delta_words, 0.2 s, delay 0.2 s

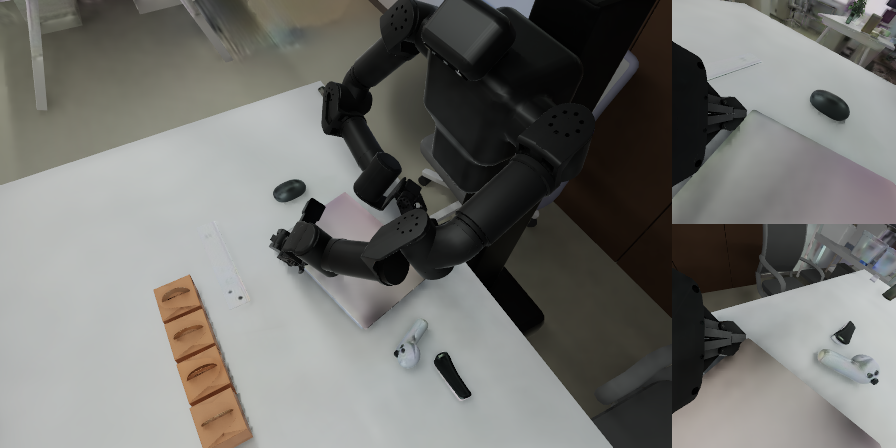R 269 1069 649, 41 77 -48, -86 51 7, 0. L -162 1071 706, -40 77 49, 80 56 -23, 0. Camera 1100, 0 81 59, 100 0 0

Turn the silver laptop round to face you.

R left 20 up 1 near 43 tipnear 3 cw 6 tipleft 4 L right 12 down 4 away 33 cw 8 tipright 2
